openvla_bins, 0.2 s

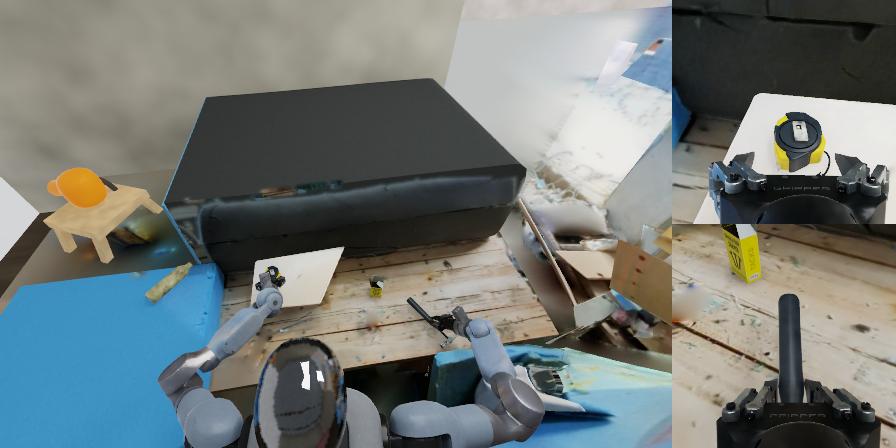R 447 452 1373, -35 15 92, 82 -43 38, 29. L -308 261 1370, -20 -9 98, 96 -23 18, 88. Camera 1387, -3 -69 -72

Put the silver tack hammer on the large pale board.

114 113 119 128 129 128 0 122 130 114 128 128 128 216
